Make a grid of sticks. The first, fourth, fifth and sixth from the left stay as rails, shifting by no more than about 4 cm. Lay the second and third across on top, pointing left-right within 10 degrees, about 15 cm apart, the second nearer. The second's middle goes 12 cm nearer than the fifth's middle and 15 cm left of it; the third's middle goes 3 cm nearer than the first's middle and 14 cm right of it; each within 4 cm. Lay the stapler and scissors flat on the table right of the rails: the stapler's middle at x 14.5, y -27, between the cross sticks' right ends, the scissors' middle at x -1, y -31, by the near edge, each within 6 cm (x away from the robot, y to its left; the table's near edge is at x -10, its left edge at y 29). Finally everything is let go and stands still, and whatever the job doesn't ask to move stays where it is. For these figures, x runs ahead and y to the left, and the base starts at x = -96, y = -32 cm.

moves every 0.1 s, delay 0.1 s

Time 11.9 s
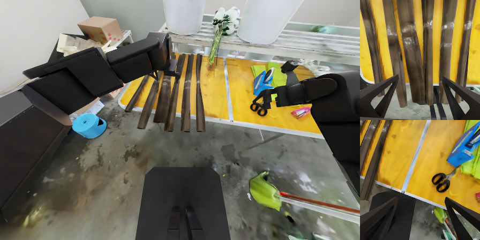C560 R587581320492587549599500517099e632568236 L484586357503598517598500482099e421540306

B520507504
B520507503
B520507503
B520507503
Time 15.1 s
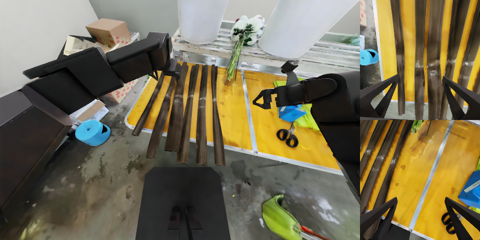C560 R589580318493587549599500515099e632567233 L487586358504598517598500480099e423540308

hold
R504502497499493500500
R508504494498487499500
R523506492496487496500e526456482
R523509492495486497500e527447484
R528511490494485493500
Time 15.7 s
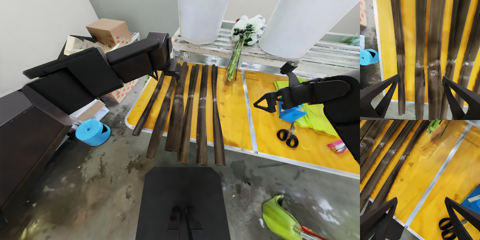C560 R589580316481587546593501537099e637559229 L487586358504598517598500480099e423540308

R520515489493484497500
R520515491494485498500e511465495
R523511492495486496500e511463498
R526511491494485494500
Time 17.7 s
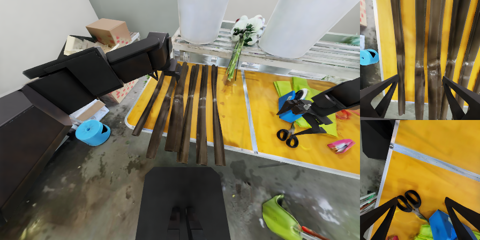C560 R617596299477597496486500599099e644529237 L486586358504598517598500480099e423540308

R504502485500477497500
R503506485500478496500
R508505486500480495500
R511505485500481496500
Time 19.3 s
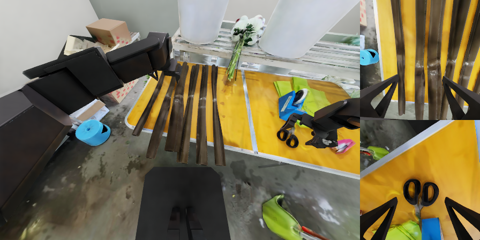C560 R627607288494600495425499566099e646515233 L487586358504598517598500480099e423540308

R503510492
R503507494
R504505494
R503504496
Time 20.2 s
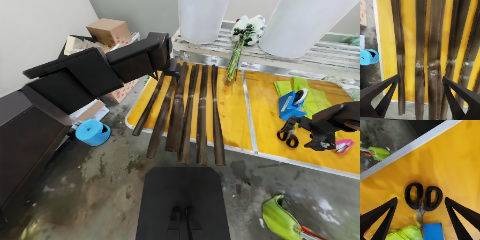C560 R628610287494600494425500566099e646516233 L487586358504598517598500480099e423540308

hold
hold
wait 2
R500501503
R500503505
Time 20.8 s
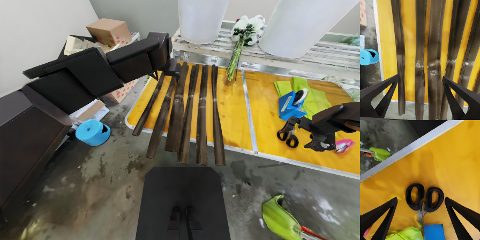C560 R628610286494600493425500567099e645516233 L487586358504598517598500480099e423540308

R499503507501501500500
R498504508
R498504508500501500500
R499503508
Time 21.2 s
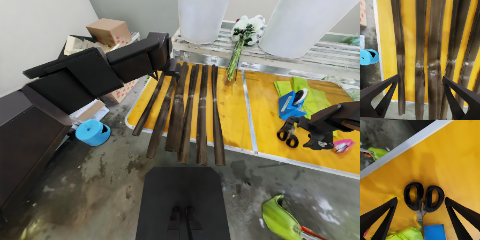C560 R628611287494600493426500568099e645517234 L487586358504598517598500480099e423540308

R498504507
R499505506
R499505504
R497506503
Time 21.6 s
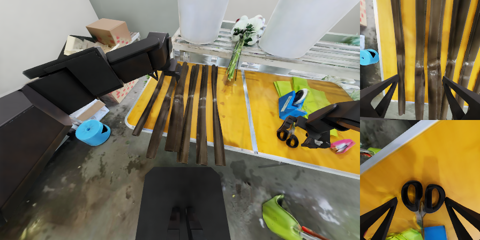C560 R629613289495600493427501569099e645518236 L487586358504598517598500480099e423540308

R497506503
R497507502
R500500500
R500500500
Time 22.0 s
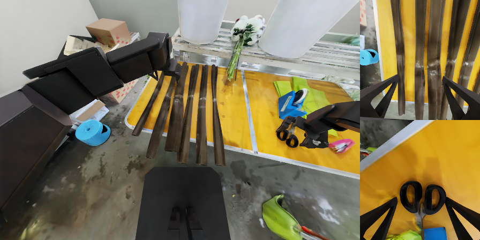C560 R629614289494600493427500569099e645519236 L487586358504598517598500480099e423540308

hold
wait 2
R500499501
R500499500500500500460
R499499501501500500460
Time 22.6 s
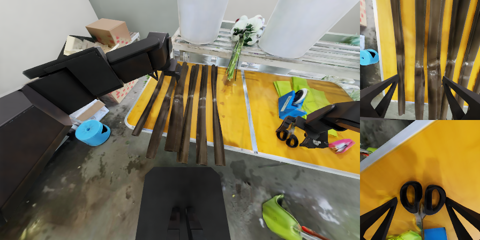C560 R629614289494600493427500568093e645519236 L487586358504598517598500480099e423540308

R500499501501500500460
R500499501501500499460
R500499501500500499460
R500488501501504500490
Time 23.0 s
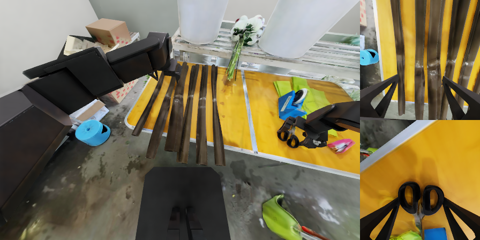C560 R629614289494600493427500568088e645519236 L487586358504598517598500480099e423540308

R499477501501508500490
R499470503502513500490
R498464509504516501490
R497474510504508500490
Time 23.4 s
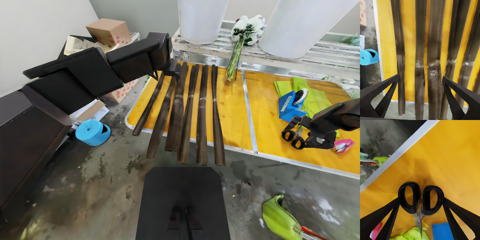C560 R629609287494599490440504580088e645517235 L487586358504598517598500480099e423540308

R497485509504501500490
R496491505503499501490
R498492506503499500490
R498492505503499500490
R497492505503499501490
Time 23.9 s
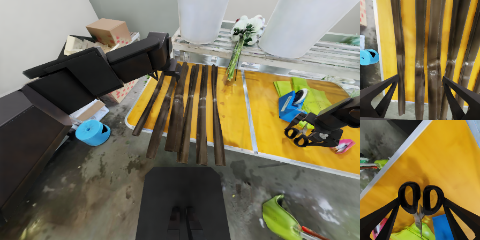C560 R629606288493599492444503582088e645516234 L487586358504598517598500480099e423540308

R499493504
R500495502
R499498501
hold
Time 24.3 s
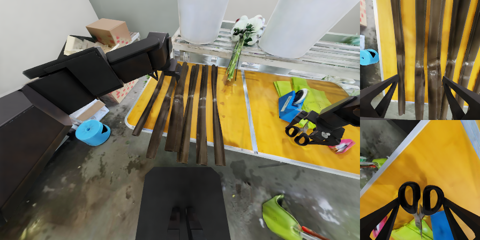C560 R629604289494600494443501582088e646516233 L487586358504598517598500480099e423540308

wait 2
R486500501500506500490
R471500502500512500490
R460502505501511501490 Le500486503
R455507504500510502490 Le500482504
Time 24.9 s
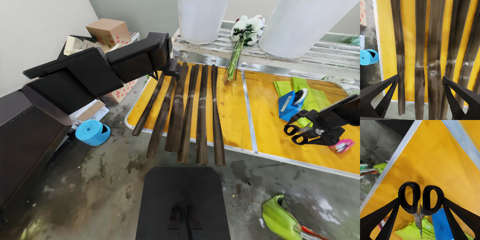C560 R623602290494600497456500590088e645517233 L487586357505599516598498480099e423539308

R465508501499508501490 L495496503501500503500
R468506502499510501490 L496498501
R467507501498514501490 L497502500
R474510503498512499490 L497502500e499480503
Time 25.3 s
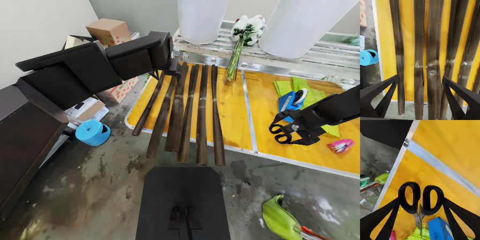C560 R607601291492600500471498596088e645523237 L487585358504598517598500480099e423535309

R471512498496511500490 L499501500e500476504
R465510498498513501490 L496495503502501503500
R466507500499509501490
R461506495498507502490 L501503498
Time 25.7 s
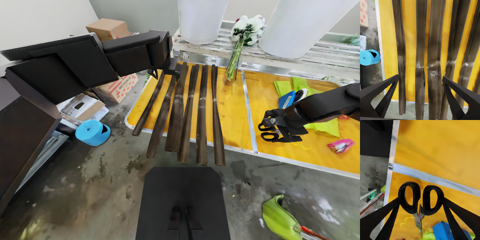C560 R597603293493600501493499600088e644526241 L487585358503598518598501480099e423530310

R459505498499511501490 L501503497e501482503
R460505495498508502490 L500502498e502479503
R459506495498507502490 L497494504503500502500
R458506495498510501490 L500497501
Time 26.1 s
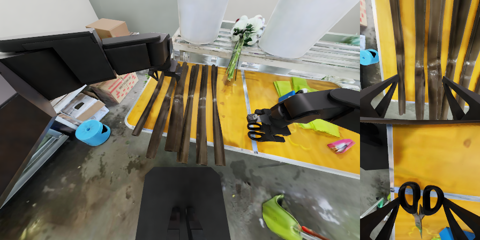C560 R584603294493600503512498599088e642531246 L487586358503599517598501480099e423527310

R458507493498507503490 L501501499
R465518490497504503490 L501502499e502487502
R473530489496505501490 L500502498e503485502
R482533490497502500490e490517514 L497497503
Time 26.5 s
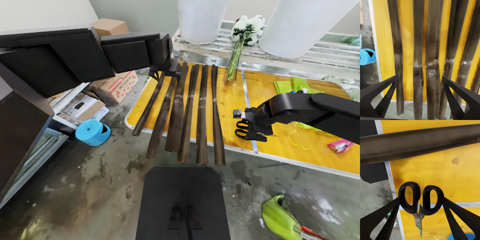C560 R573604296492600505525497597088e640536251 L488586357506599515598498480099e423525310

R489529491497498501490e493510510
R500518494497498499490
R502509501 L501502499
R500507501499500499514
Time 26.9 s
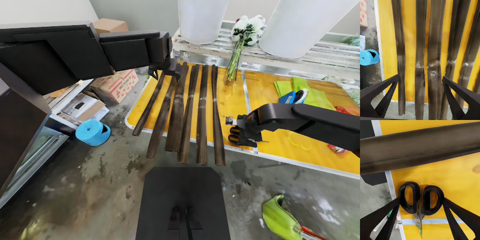C560 R568612293491600502526500597088e638541255 L487586358504598517598500480099e424523311

R500506501499500499513
R499506501500500499512
R500506501
R499506499
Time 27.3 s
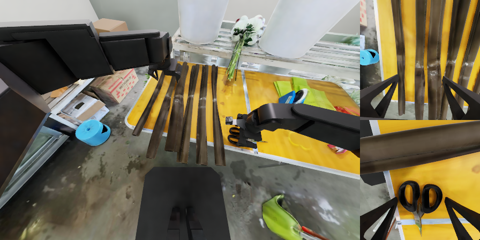C560 R568613293491600503526500597099e638541255 L487586358504598517598500480099e424523311

R499505498
R500503499
R500486499
R500471499
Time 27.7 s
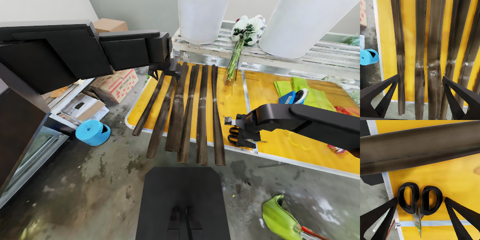C560 R569613293492600502526500597099e637541255 L487586358504598517598500480099e424522311

R505461500501499502466
R515458501503498502466 Le502493501
R521462500503499500480 Le502492501
R526475499502497501500 L498498502
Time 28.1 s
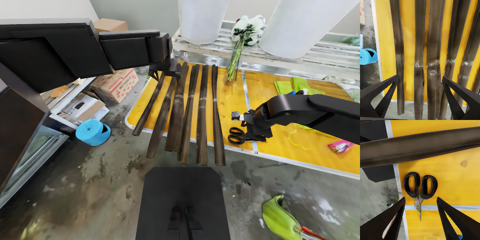C560 R571604293491600500525502597066e639536253 L487586357505599516598498481099e424522311

R531485497502495503500
R541492497501499501500
R533494503502502498500
R530496503502501499500
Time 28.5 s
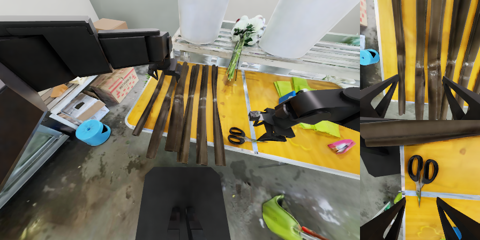C560 R581598290487599500517503599064e643526244 L487586358504598517598500480099e424521311

R532496499502497501500
R547496499501499499500
R534496501
R531498502501501499500
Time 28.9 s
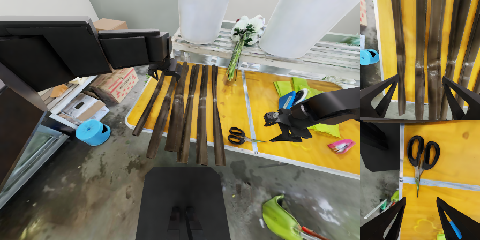C560 R594597289486599500512501599064e645520236 L487586358504598517598500480099e424521311

R533498498501497501500 Le502494501
R546497497501500499500 Le502494501
R534497498 L499497502
R530497497500501499500 L500498502
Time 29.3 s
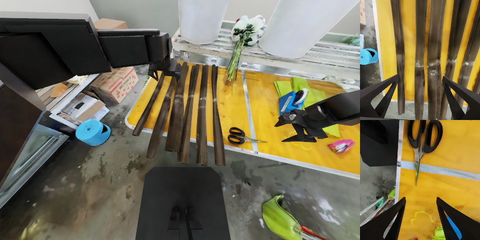C560 R604597288484599501506500600064e646516232 L487586357504599516598499481099e424519311

R532498496500496501500
R544498496500499500500
R532496498
R530496497500501499500
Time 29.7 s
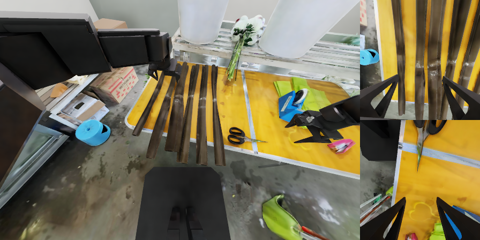C560 R617597287483599500502500600064e646513229 L486586358504598517598500481099e424519311

R533497495500497501500
R542496495501499500500
R529495496
R527496495500500500500
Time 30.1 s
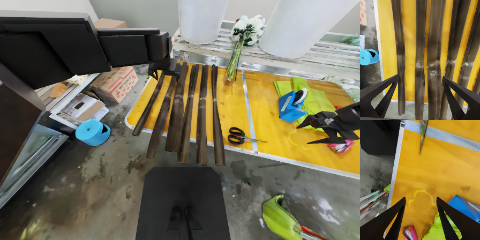C560 R629597286482598500497500600064e646511227 L487586358504598517598500481099e424519311

R531497495500497502500
R540497494499498501500
R528497493
R526498492499501500500 L500504499500500500460
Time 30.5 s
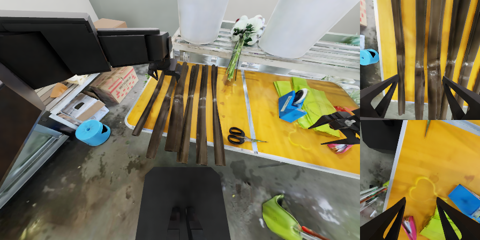C560 R640597285480598499491500600064e646510226 L487586358504598517598500481099e424519311

R531499491499497501500 L500508499500500500460
R542500489499498500500 L499512498499500500464
R529500490 L499511497499500501485
R531499489498501499500 L499515495
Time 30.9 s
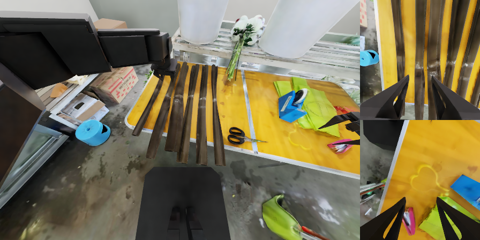C560 R649596284477597498485498599064e646510226 L487586358504598518598500480050e424519311

R534499490499498501500 L499517496
R542501489498499500500 L499521495
R530501490 L499516496
R526502494499500500500 L499516498
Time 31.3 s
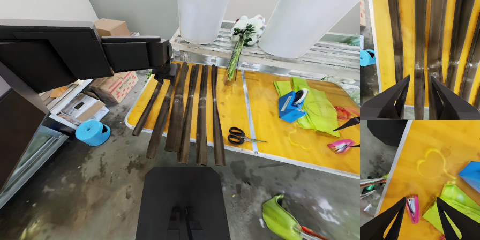C560 R663595281477597496482500598064e646510226 L487591357504598517598500480047e424522311

R527503495499496502500 L499518499
R534504493498499501500 L498522498
R527502493 L498519498
R519508495500501500500 L499515499
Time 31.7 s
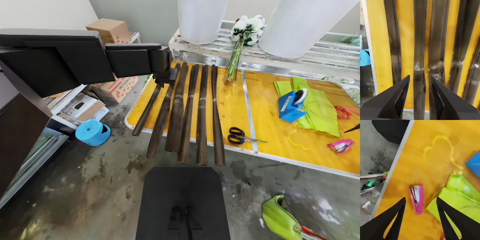C560 R674596279475597494478500597064e646513228 L486596356504598517598499480047e424525311

R513511496 L499513500
R510514494499500500500 L499514499
R507512495 L499514499
R506509495498500500500 L500512499
